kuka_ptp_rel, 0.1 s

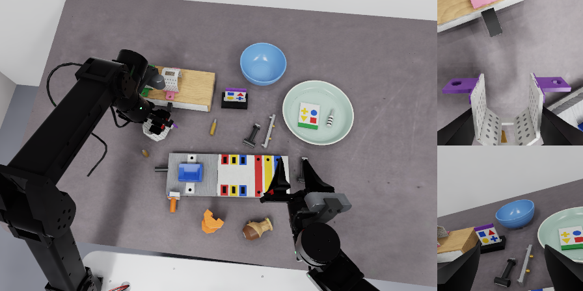R joints 44 67 19 40 34 23, 310 -143 166, 98 16 -13, 11 -94 -32, 61. L joints -10 122 103 -69 12 12, 409 198 69, 2 -20 -98, -38 -91 18, 52. Camera 144 5 763, 31 3 -95, 9 -100 0

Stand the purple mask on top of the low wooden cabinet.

R: PTP_REL {A1 1.67, A2 3.92, A3 2.74, A4 1.29, A5 2.12, A6 0.72}
R: GRIP(59.7)
L: PTP_REL {A1 -0.06, A2 0.05, A3 0.25, A4 -0.01, A5 0.95, A6 -2.49}
L: GRIP(10.6)
